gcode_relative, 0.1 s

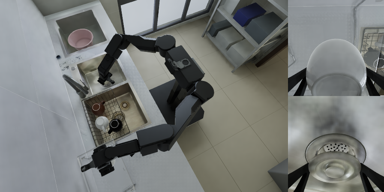R 603 -396 22, 9 -15 -98, 87 50 0, 87. L 768 288 349, 10 1 -99, -1 -100 -1, 94. Base. Camera 563 361 1221, -17 -35 -92, -90 44 0

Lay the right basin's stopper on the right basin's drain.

T1 G91 G1 X-0.1 Y-0.2 Z-0.3 A0.0 B0.1 C-0.2 S47.1
T2 G91 G1 X0.0 Y0.0 Z0.0 A0.0 B0.0 C0.0 S57.1
